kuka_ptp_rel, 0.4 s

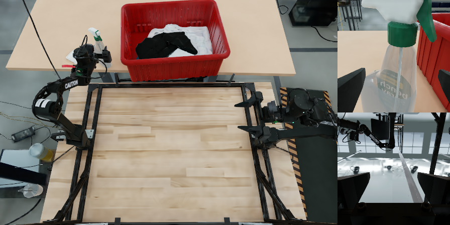R joints 0 24 45 -24 0 -1, 2 -236 336, 0 100 -5, -100 0 -2, 80. L joints 81 91 47 32 -3 -1, 473 393 184, 97 -10 -20, -11 -99 0, 78. Camera -297 25 1002, 43 -1 -90, -1 -100 0

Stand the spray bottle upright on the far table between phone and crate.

L: PTP_REL {A1 -0.66, A2 -13.57, A3 -3.74, A4 -9.84, A5 -0.63, A6 -0.12}
L: GRIP(79.8)
